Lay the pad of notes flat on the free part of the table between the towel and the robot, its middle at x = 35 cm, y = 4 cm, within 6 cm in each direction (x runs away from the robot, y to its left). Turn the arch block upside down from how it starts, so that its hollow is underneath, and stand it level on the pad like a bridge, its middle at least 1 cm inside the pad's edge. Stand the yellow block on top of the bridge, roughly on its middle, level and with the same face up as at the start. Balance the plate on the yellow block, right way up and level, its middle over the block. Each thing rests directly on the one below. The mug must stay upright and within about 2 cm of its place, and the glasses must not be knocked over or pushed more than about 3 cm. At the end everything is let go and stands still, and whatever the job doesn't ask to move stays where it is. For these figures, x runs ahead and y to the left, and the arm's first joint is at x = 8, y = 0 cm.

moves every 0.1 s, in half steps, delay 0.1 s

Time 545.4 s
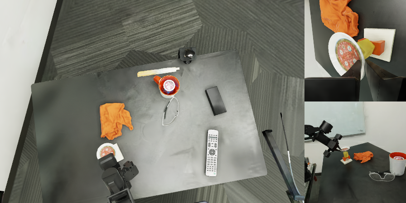C581 R460774235467577555533564431005

hold
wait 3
R500510500
R502518501
R499518502
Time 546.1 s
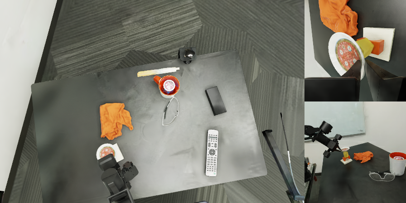C581 R460775235467577555533564431005

R499516502
R500514500
R500512500
R500506500503500499514
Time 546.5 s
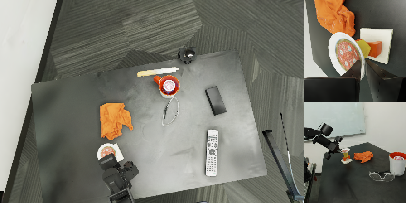C581 R460779235468577555533564431005

R500502500503500499513
R500502500500500500511
hold
hold
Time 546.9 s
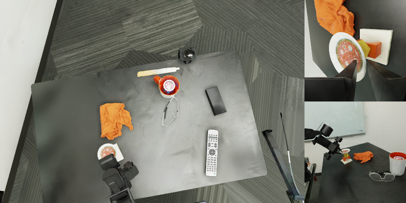C581 R460779235468576556533565431015

hold
hold
R505490491
R510478484
R517454472500500500506
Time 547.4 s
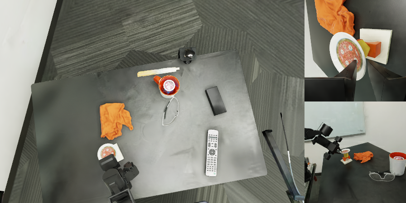C581 R460778234468576556533564431016

R520438463500500500506
R525416454500500500511
R529404449500500500509
R519438466500500500505
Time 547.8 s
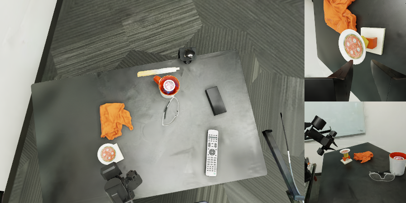C581 R465764227468576556533564431028

R507480488
hold
hold
hold
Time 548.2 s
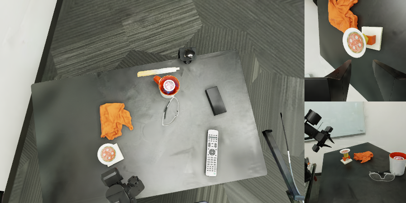C581 R466759224468576556534564431031

hold
hold
hold
hold
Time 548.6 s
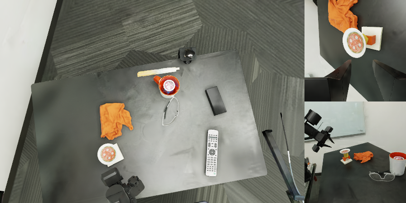C581 R466759224468576556533564431031

hold
hold
hold
hold
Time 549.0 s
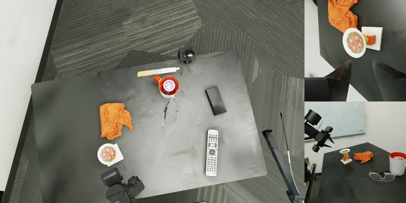C581 R466759224468576556533564431031

hold
hold
hold
hold
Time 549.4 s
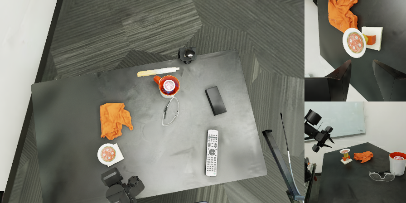C581 R466759224468576556533564431031

done
